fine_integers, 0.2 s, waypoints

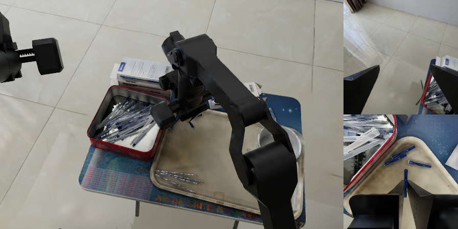R 387 21 56, 1 0 -100, 64 -77 0, 3. L 329 365 273, 68 31 -66, 39 -92 -2, 86. Camera -31 -9 719, 54 9 -84, 17 -98 0
38651,2106,5636,-29512,-10727,-142,320,32859,36542,27254,-26562,-5261,-11878,8600

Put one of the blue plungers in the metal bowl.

38306,-2427,7229,-29574,-10634,-194,0,32836,36516,27237,-26568,-5256,-11872,8600
